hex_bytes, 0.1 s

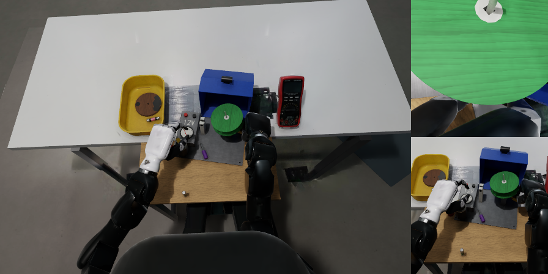R 94 798 379, -29 92 24, 22 -18 96, 0, tips -6 98 165, -6 127 173, -16 96 119, -34 97 119, -51 98 109. L -89 712 331, 65 53 55, -4 -69 72, 16, tips -13 98 169, -14 141 176, 1 103 122, 22 107 121, 38 109 117. Camera 853, -4 91 40, 100 5 0

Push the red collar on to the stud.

800800800800800800FFF80080080080080080080080080080080080080080080086E7D17C089483C761C4B800800800800800800800800800800800800800800800
